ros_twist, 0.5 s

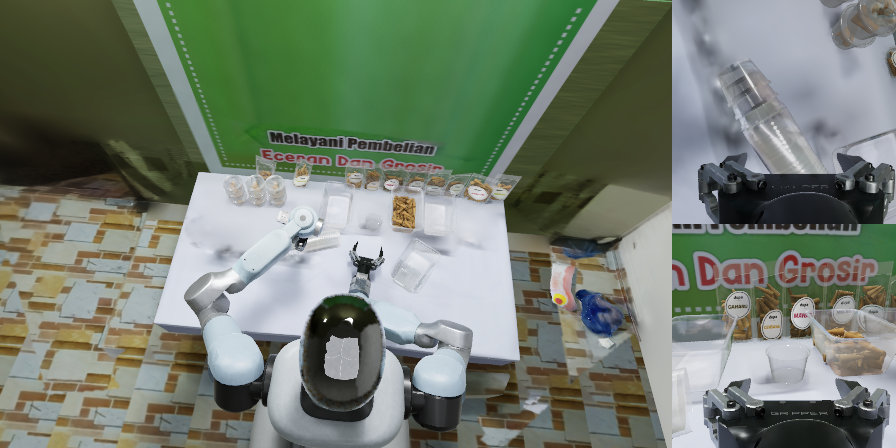R 584 -92 63, 96 -15 -25, -15 -99 0, 92. L 563 153 138, 31 5 -95, 92 -28 28, 97. Camera -90 11 1477, 47 2 -88, 8 -100 2

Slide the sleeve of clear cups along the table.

right_twist: {linear: {x: 0.000, y: 0.000, z: 0.000}, angular: {x: 0.00, y: 0.00, z: 0.00}}
right_gripper: {position: 0.092}
left_twist: {linear: {x: 0.009, y: 0.023, z: 0.006}, angular: {x: -0.36, y: 0.31, z: 0.50}}
left_gripper: {position: 0.098}
